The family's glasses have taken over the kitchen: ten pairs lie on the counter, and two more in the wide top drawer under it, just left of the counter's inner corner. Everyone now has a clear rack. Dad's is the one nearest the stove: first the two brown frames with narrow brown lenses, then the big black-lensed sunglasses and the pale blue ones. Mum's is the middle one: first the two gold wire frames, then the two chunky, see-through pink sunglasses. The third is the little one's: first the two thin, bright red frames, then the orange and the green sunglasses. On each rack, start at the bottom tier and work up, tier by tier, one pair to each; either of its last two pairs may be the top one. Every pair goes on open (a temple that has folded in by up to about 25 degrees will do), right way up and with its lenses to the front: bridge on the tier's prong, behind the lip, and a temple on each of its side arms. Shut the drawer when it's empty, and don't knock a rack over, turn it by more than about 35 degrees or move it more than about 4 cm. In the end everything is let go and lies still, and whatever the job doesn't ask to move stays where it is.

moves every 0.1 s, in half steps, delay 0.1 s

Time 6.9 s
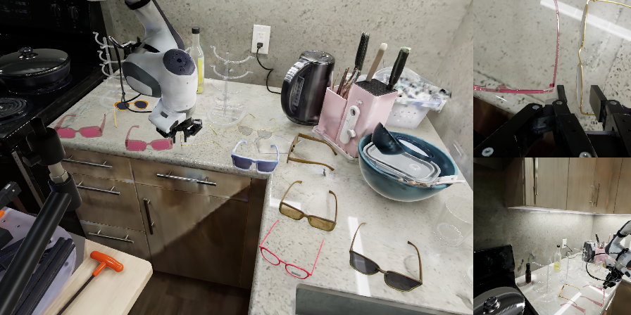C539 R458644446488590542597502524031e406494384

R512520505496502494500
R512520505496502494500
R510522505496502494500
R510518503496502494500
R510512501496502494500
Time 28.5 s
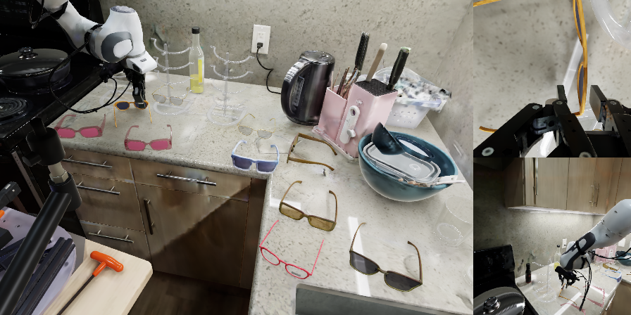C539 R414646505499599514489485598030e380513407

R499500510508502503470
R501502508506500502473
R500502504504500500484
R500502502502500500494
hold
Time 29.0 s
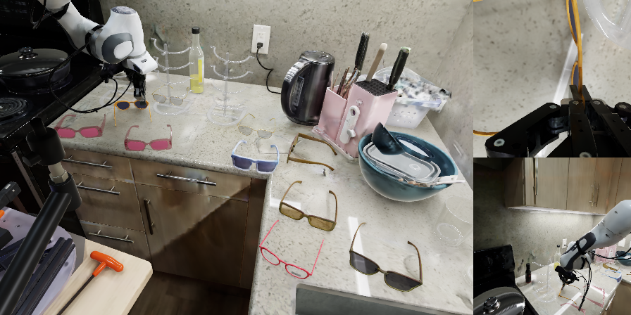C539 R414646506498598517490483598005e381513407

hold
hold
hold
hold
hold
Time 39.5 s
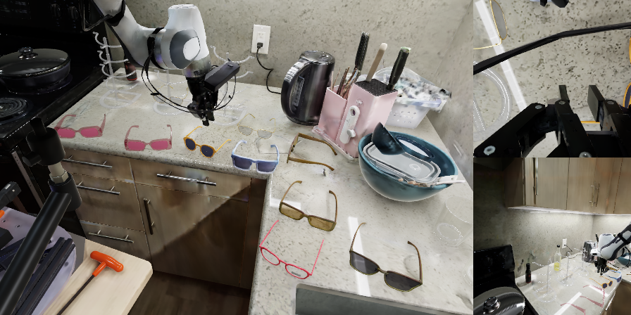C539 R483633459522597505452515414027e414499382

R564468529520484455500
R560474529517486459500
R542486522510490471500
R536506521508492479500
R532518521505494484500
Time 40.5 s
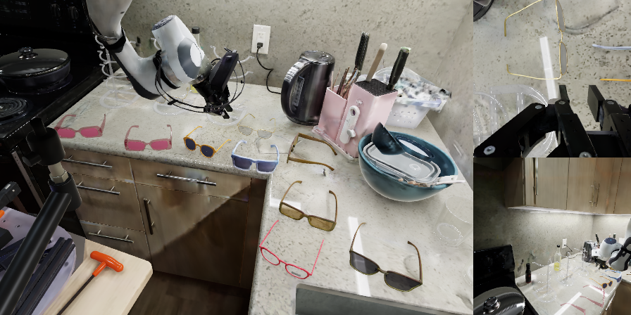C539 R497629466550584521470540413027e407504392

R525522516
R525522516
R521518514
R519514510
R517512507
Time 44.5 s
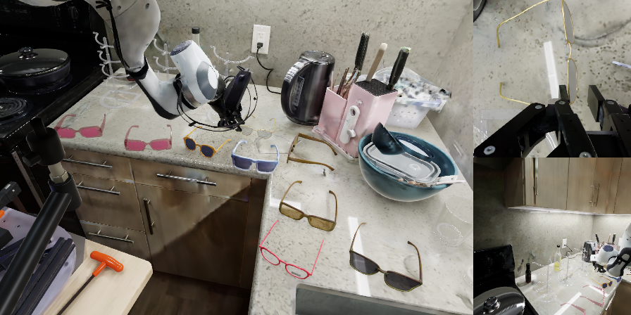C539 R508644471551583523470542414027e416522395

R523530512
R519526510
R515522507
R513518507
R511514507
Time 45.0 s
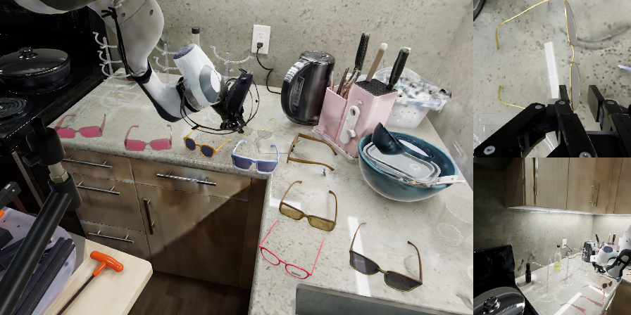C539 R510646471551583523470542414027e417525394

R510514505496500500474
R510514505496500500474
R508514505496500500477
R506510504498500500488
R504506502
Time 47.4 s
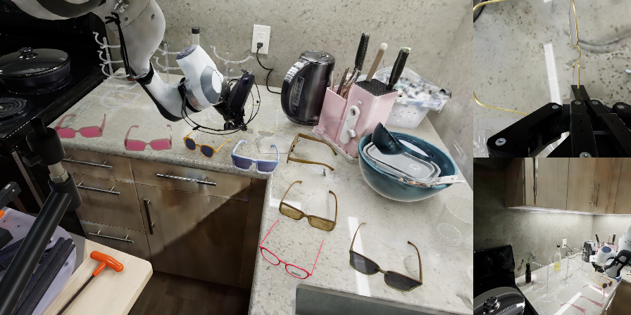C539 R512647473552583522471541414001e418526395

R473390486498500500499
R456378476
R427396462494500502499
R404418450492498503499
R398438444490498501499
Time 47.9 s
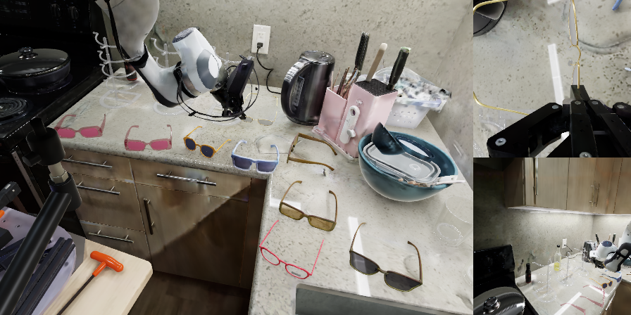C539 R509635473551583523471541414001e415516393

R395450437492500501499
R395454435494502502499
R393454437
R416454449
R416454451502500500499
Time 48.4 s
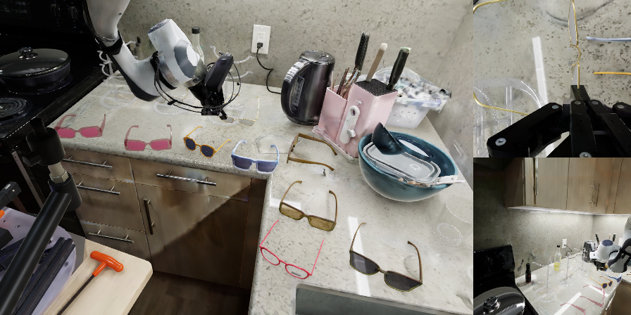C539 R492632465550585517472534410001e404505394

R414454451502500502499
R404454448
R421456457504500502499
R415456459504500502499
R409456458502500502499
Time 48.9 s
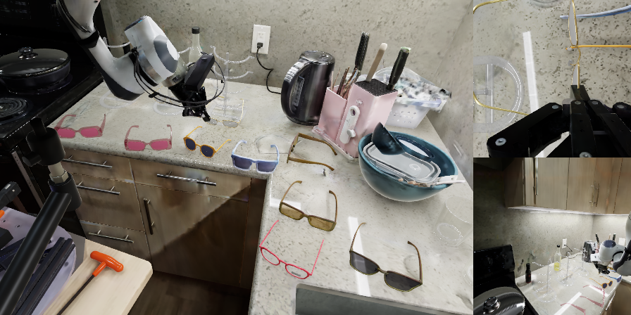C539 R479631459550586514473531409001e393498395

R399456456502500504499
R417458463
R412456467504500504499
R410456469502500504499
R398456468500500504499
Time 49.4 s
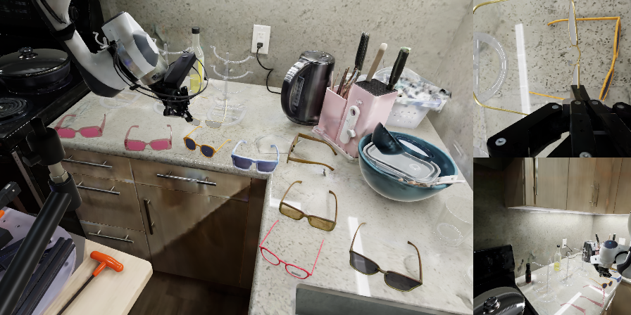C539 R466629455549586512474528408001e384492393

R418458473
R414456475500502504499
R412456477498502506499
R401454478496502506499
R392454491496502506499
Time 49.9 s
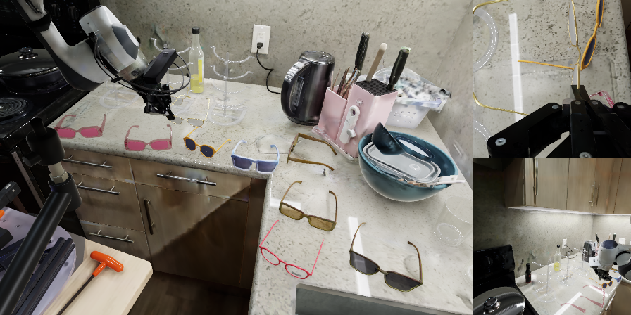C539 R451628453547588510475524406001e377487390

R389454505496502506499
R397456512495502508499
R410458527495502508499
R421458540495502508499
R432458553496500506499
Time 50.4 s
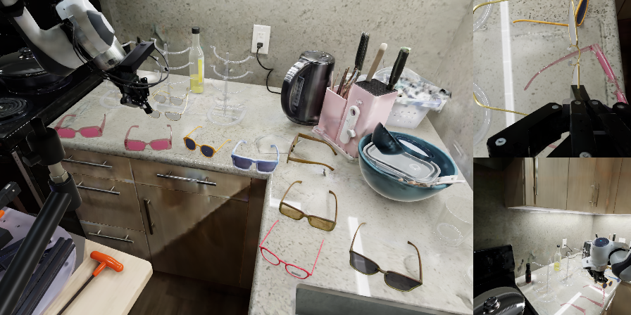C539 R434625457544589505476517404001e373482385

R442460568496500506499
R450464574496498504499
R460468577496500504499
R480476555
R492486553
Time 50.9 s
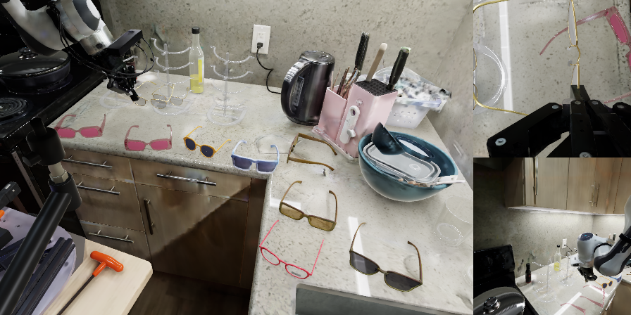C539 R421620469541591501477511403001e371482386

R502492550500500500499
R506494551
R506492549500500500499
R507490541
R507490535
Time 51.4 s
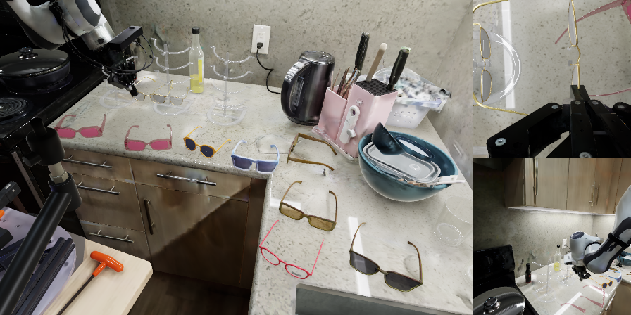C539 R419621477540591500478510403002e371486390

R510490531
R512488527
R512488527502502500498
R512488527
R512488525
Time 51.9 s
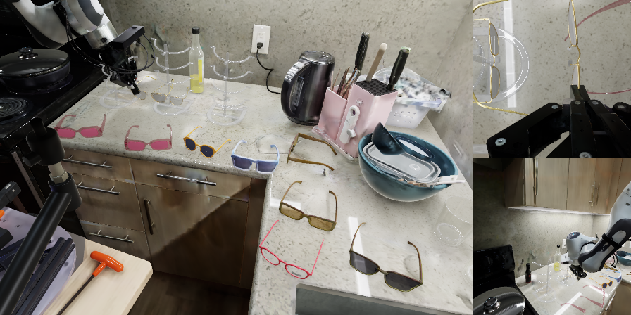C539 R419622481540592499478509403002e372489392

R511486519
R509486513
R509484509
R507482507
R509482507
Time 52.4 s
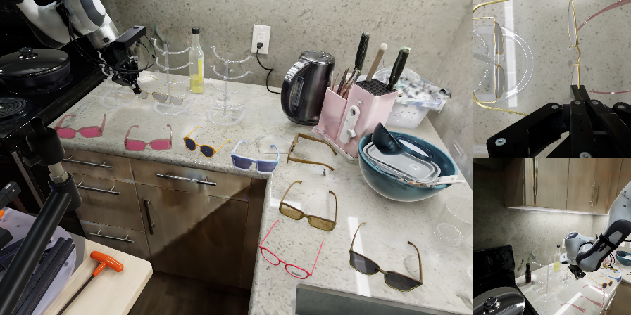C539 R420622483540592499478509403002e372490394

R508482505
R504486500
R502490498
R500492496
R498492494
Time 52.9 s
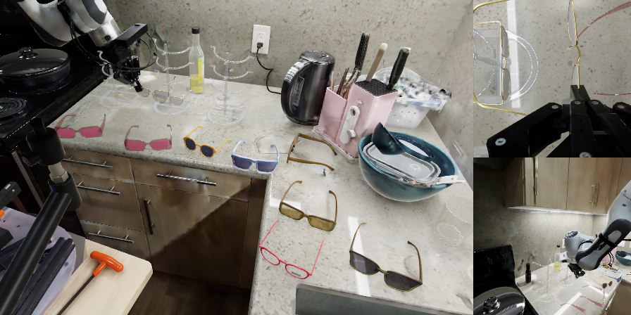C539 R421621485540592500477510403002e372490394

R498494494
R498496494
R498498494
R498500494
R498502494
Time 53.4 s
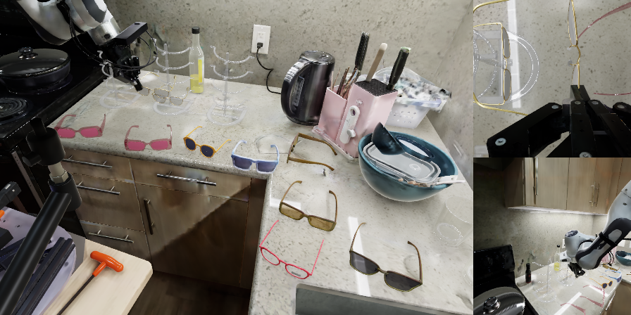C539 R421620485540592500477510403002e372490393

R498502496
hold
hold
hold
hold
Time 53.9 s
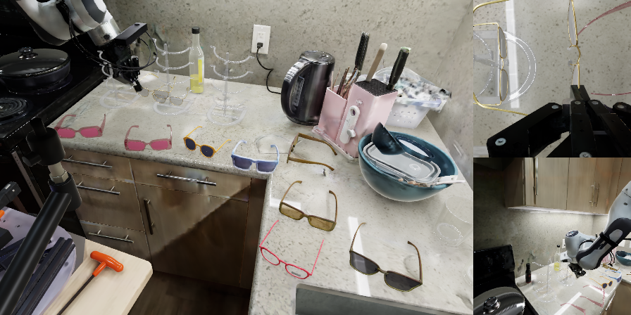C539 R421620484540592499477509403002e372489393

R505500516502502500499
R510500529
R514500547
R521502562502504500499
R525510568
R526518572502502500499
R522526572504500500499
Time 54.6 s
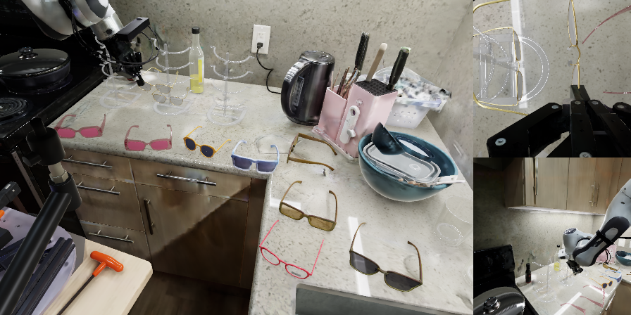C539 R422617490540592501475512404002e373491394

R520528572506500500499
R517528568506498498499
R517524566508498499499
R515522563508498499499
R515520563510500499499
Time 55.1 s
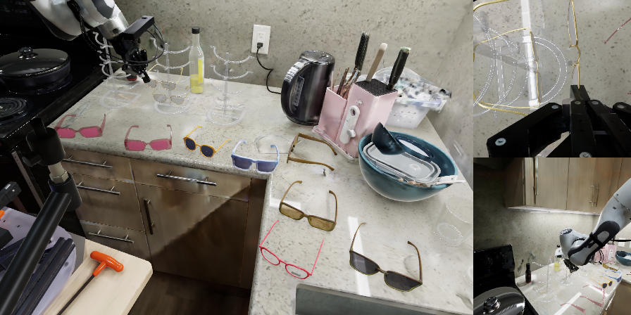C539 R425618498542591504474516405002e373496398

R515522561512500499499
R513522559512500499499
R512522549510500499499
R512520547512500499499
R512520545512498499499
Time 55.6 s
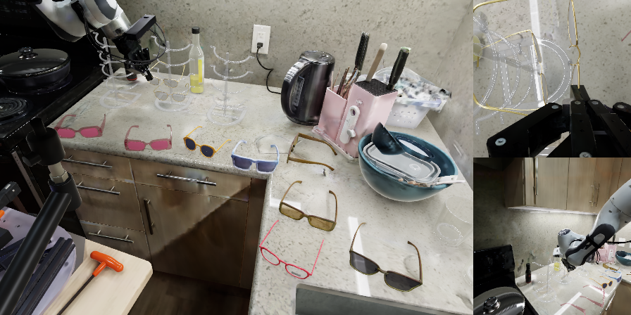C539 R425619504542590507474520405002e374499401

R515520543512498499498
R517518541512498497499
R517518543514498497499
R517516541514498495499
R515516539514498495499
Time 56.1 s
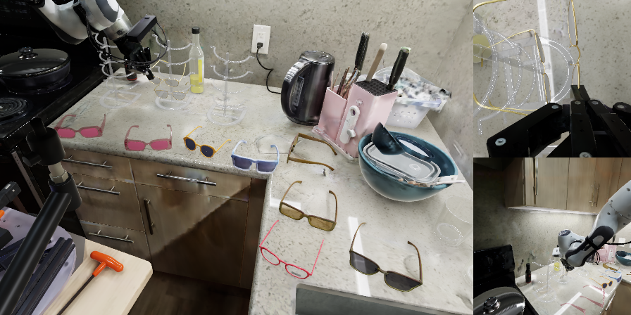C539 R426620507542590512474525407002e374501401

R515514533512498495499
R512512529508498495499
R510512525506498495499
R508510523504496494499
R510512523504496494499
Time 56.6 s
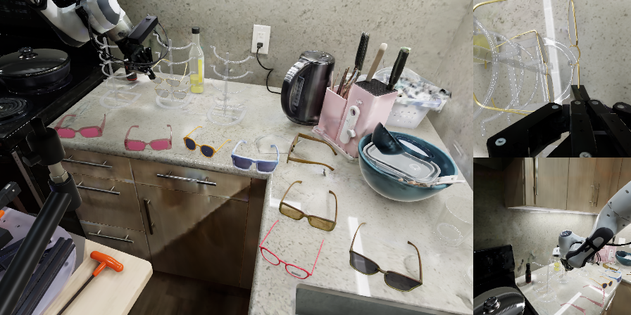C539 R427620509542589515473528408002e374502402

R508512521504496494499
R507510515
R505506508
R502502504
hold
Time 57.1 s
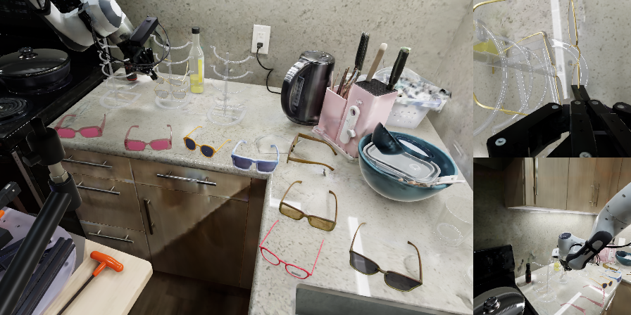C539 R428622512544588518476531408002e374504403

hold
R498498496
R498500494
R498500494
R498500494
R498500494
R498500494
R498500494
R498500494
R498500494
R498498496
R498498498
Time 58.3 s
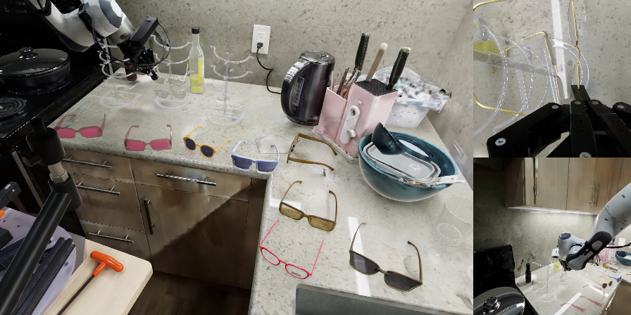C539 R428622512545588518476531408002e374504404

R498496498
R498496498
R500496498
R500496498496500502499
R500496496492498503499
R500496496488496503499
R500498498484492505499
R500498502483490507499
R502500504483490507499
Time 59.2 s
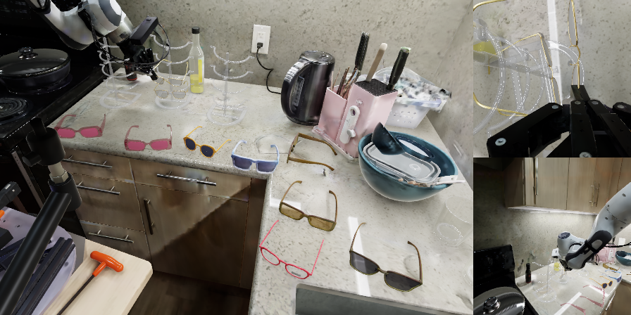C539 R428621510545588515478527406002e375504403

R502500506485488509499
R500502506487486509499
R495502508489484509499
R495502508491482509499
R495502512493484509499
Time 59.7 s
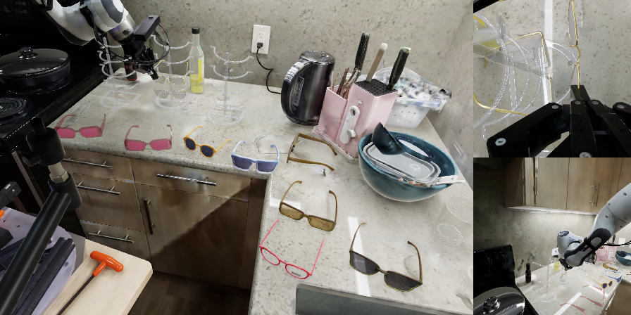C539 R429621511543589512485520403002e377504403

R495500518497486508499
R496502530502488506499
R497502538505490506499
R497506536505492506499
R499510540507494507499
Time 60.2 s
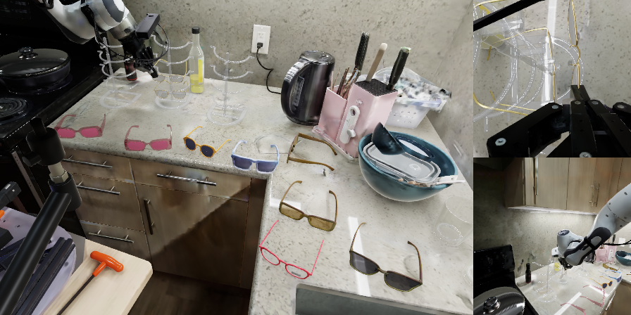C539 R428620512542590514491519402002e378504403

R501514540510496505499
R503518542510496505499
R502520544512496505499
R504520545514498505499
R507520543514498503499
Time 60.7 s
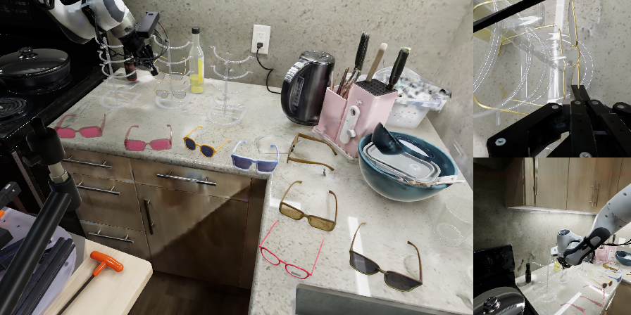C539 R427619516541590518493523403002e378505403

R507518539514500503499
R507518537514500503499
R507516533512500503499
R510514527508500501499
R510514523506500500499
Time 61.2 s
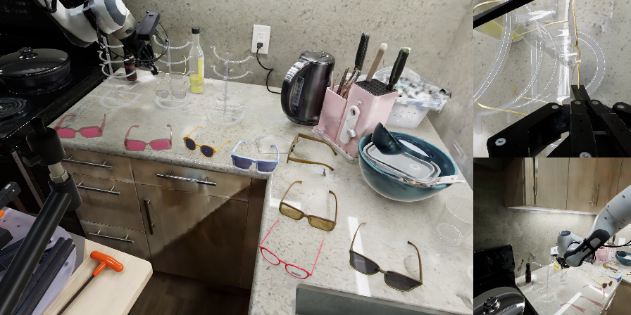C539 R427620518540589523493528404002e379506404

R510514523
R508514523
R508514523
R509514519
R507510515
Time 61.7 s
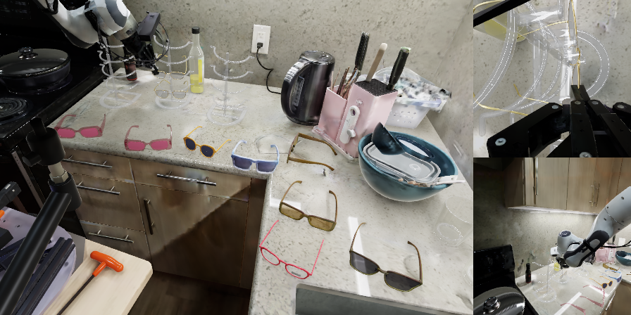C539 R428621520540588524493529405002e379507404

R503506508
R502500504
hold
R496496498
R496498496
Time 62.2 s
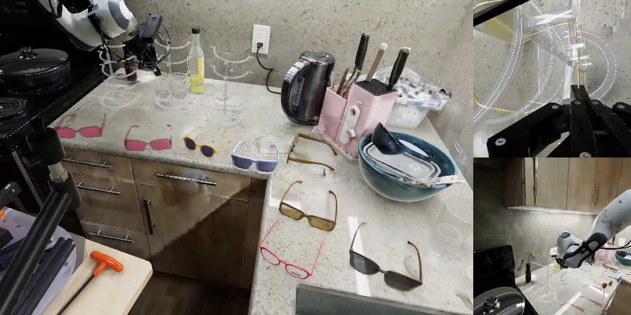C539 R429622522540588526493531405002e380509406

R496498496
R496500496
R496500496
R496498496
R496498496
R496498496
R496498496
R496498496
R496498496
R496498494
R498498494
R498498494
R498498494
R498498496
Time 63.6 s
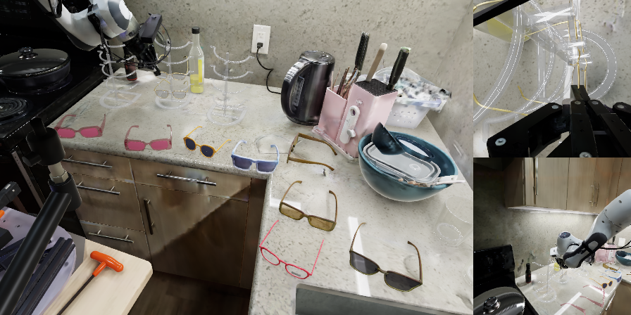C539 R428622522540588525493531405002e380509406

R500498496
hold
hold
hold
hold
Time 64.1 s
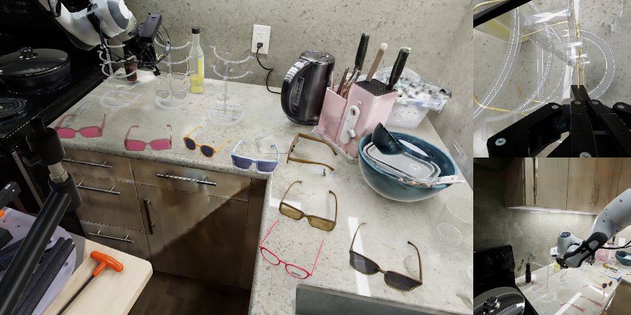C539 R428622521539588525493530405002e379509405

hold
R500506502504502500499
R500512502508504501499
R500518502510506501499
R500518504512506501499
R502518506518504499499
R503518508522504498499
R503516508518504497499
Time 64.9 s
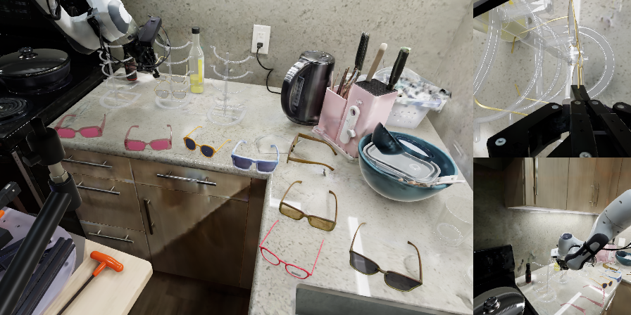C539 R427624520538588528491534406002e379509405

R504512506512502497499
R503508510508500497499
R505504512506500496499
R505504510506500496499
R507504511506500496499
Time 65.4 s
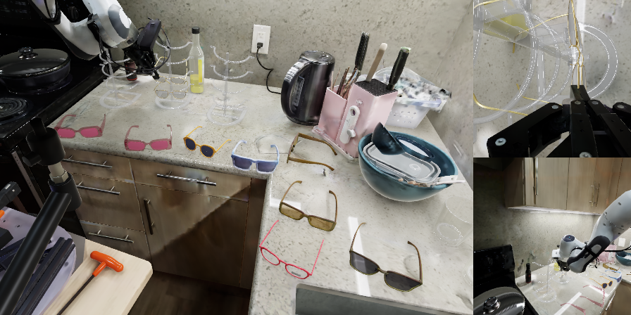C539 R427625520538587531490538408002e378509405

R505506510504500496499
R503508508
R502506506
R501504508
R503500508
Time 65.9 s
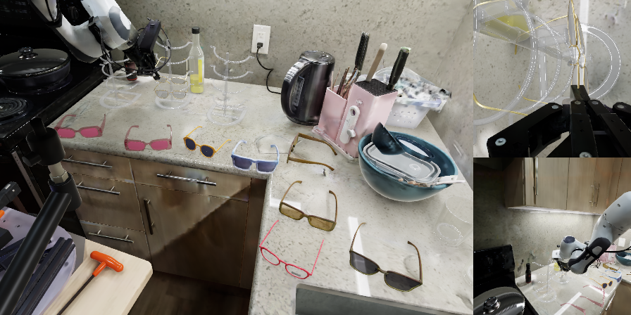C539 R428626521539586533490540409002e378509406

R504498506
R504498506
hold
hold
hold
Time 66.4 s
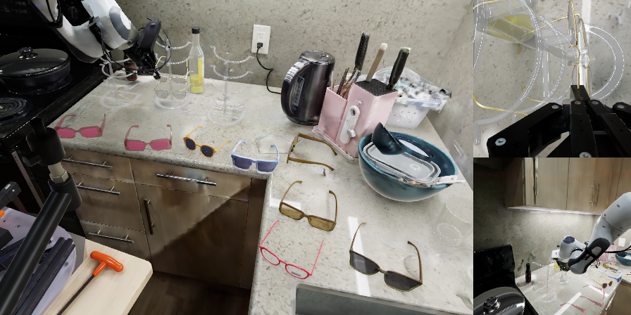C539 R428625522540585534490540409002e378510406

hold
hold
hold
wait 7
R498500498500500500519
R498500498500500500519
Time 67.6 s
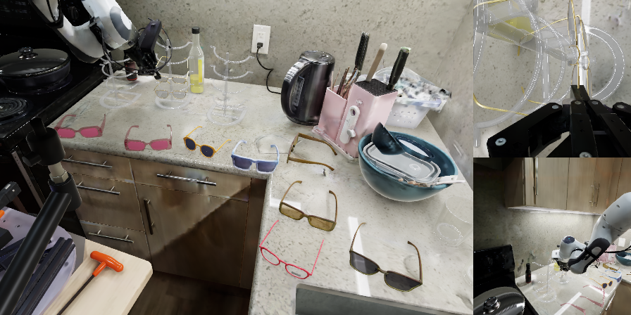C539 R428626522540585533490540409003e378510406

R496500498500500500516
R496500498500500500506
hold
hold
hold
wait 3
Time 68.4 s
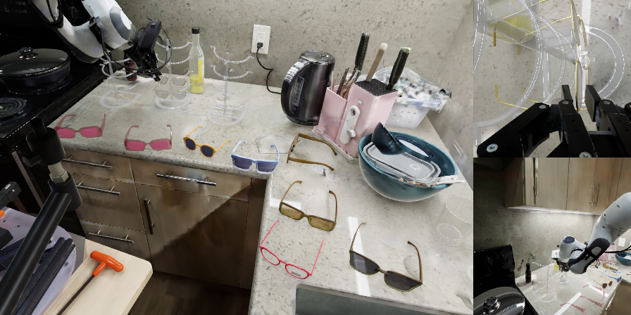C539 R428626522540585533490540409021e378510406

hold
R496488496
R491478493
R484462481
R479448468
R476440444500502502514
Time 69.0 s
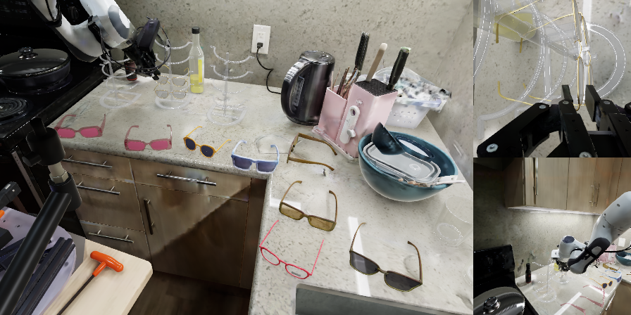C539 R426624522540585534491541409021e377508405

R478436424502504502514
R484438420507510509511
R490438425513516513500
R498442446520522520500
R505444462524528524500
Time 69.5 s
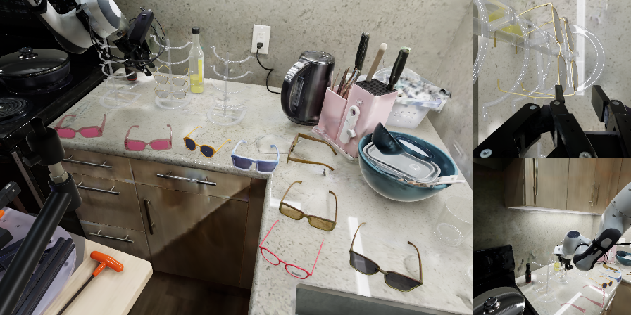C539 R424615513539586534484543411035e375498399

R510446477528532528500
R513448487529534532500
R513450493529534534500
R512450497529534534500
R512448499529534536500
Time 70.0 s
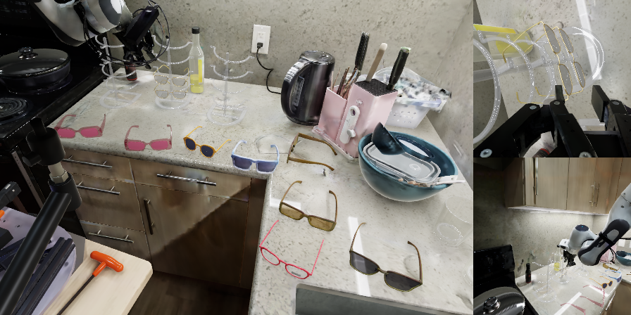C539 R427607510533586539460551424035e377491394

R512446501529536536500
R514446501529536536500
R516446501527536536500
R516446499527534536500
R516446499527534536500
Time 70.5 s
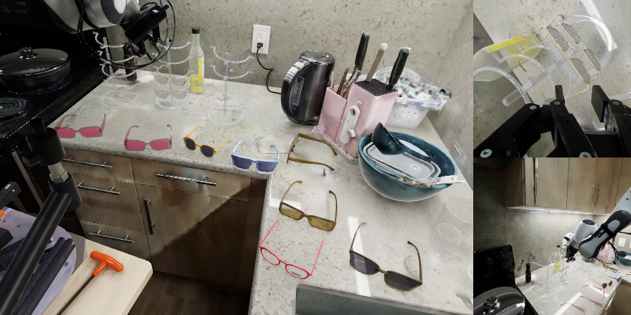C539 R429599511525586545434549444035e383487389

R518446499527536536500
R520446498525536536500
R520446498523536536500
R520446498523536536500
R522446498523536538500
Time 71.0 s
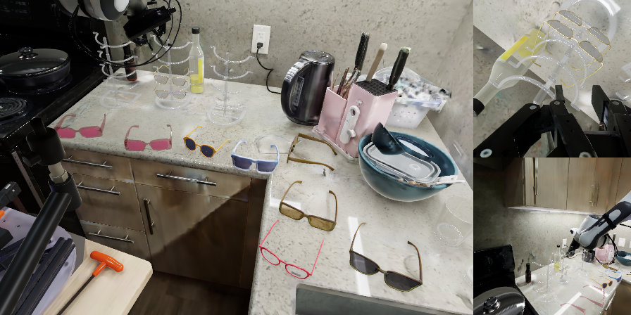C539 R432591512517584552414538466035e390485384

R522448498521536538500
R524448498521536538500
R524448496519536538500
R524450498517534538500
R524452498517532538500
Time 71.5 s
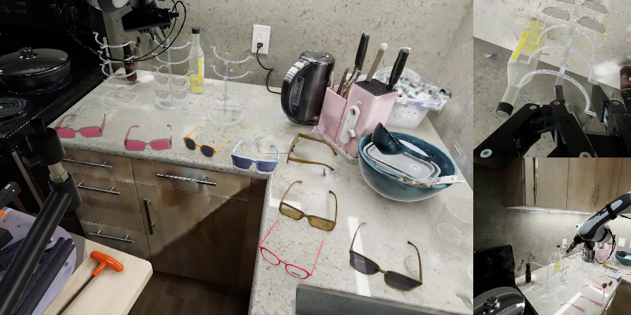C539 R435583513509580559402519490035e395483379

R522458498513528533500
R520462500512524529500
R516474499507516519500
R510480499505508512500
R508486499501504508500
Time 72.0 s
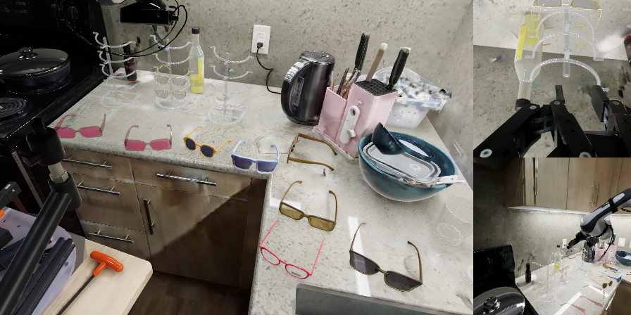C539 R437578513505577564400503505035e398482376

R508488497502504506500
R510490497
R512490497
R510490497
R508492497
